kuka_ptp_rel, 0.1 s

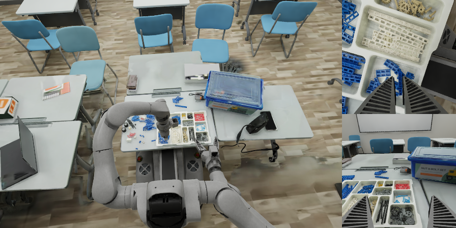R joints -167 -43 22 -164 40 -8 -35, 362 -249 158, 93 2 -37, 2 -100 -3, 119. L joints -31 6 129 -91 -109 57 -9, 440 10 41, 0 0 -100, -96 -29 0, 15. Camera -129 -33 1271, 53 -1 -85, -5 -100 -3

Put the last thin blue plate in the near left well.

L: PTP_REL {A1 -1.09, A2 2.31, A3 0.89, A4 -2.47, A5 2.90, A6 -0.78, A7 -1.87}
L: GRIP(16.0)
